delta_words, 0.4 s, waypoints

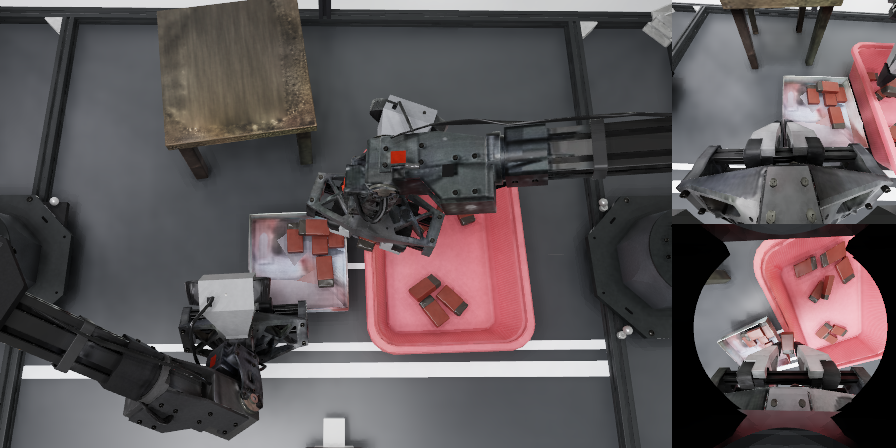R 47 689 195, 0 100 -3, 94 -1 -34, 22. L -110 741 140, -4 66 75, 100 0 6, 2. Camera 795, 1 96 29, 100 -1 0

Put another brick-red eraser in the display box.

R left 79 near 26 tipnear 3 ccw 17 tipleft 1 close 11 L right 0 close 2
